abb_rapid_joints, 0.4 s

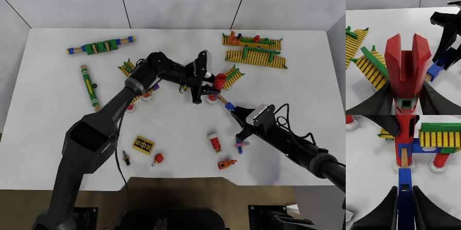R joints -7 93 -27 -65 -44 28, 338 -206 71, 65 57 -50, 66 -75 1, 16. L joints -31 141 -124 -61 59 89, 412 -137 105, -7 -86 -50, -100 7 1, 30. Camera 121 4 750, 29 0 -96, 0 -100 0
T_ROB_R: MoveAbsJ [-6.9,93.5,-26.9,-65.3,-43.6,27.8], vmax, fine, tool0;
T_ROB_R: g_MoveTo 15.7;
T_ROB_L: MoveAbsJ [-31.2,141.0,-123.6,-61.1,59.1,88.5], vmax, fine, tool0;
T_ROB_L: g_MoveTo 30.1;

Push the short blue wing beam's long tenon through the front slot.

T_ROB_R: MoveAbsJ [-4.3,94.7,-28.8,-63.1,-42.1,28.0], vmax, fine, tool0;
T_ROB_R: g_MoveTo 0.0;
T_ROB_L: g_MoveTo 0.0;
